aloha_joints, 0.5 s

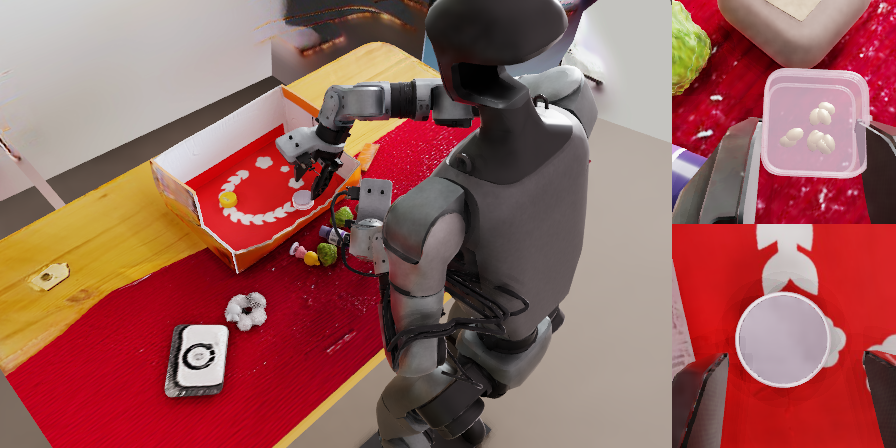R joints -80 -7 48 38 3 49 57, 325 62 41, 7 44 -90, 99 -16 0, 47. L joints 1 17 -30 -52 29 73 -42, 179 36 22, 45 -52 -73, -75 -66 0, 33. Camera -285 519 860, 48 -41 -77, -66 -75 0
[0.026, 0.292, -0.525, -0.908, 0.510, 1.276, -0.732, 0.40, -1.397, -0.122, 0.840, 0.657, 0.057, 0.858, 0.989, 0.57]

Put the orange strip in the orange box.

[-0.112, 0.285, -0.424, -1.037, 0.903, 1.393, -1.311, 0.00, -1.436, -0.696, 1.015, 0.161, 0.035, 0.646, 1.432, 0.58]
